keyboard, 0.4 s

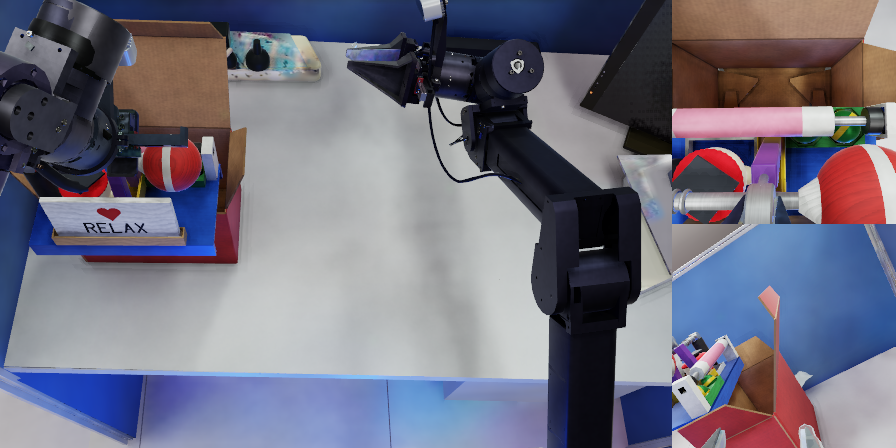R 60 623 517, -99 -12 5, -1 51 86, 36. L -194 559 339, -1 91 42, 100 0 2, 12. Camera 868, 5 90 43, 100 -5 0

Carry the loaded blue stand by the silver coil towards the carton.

L> a1 f6 w28 x12
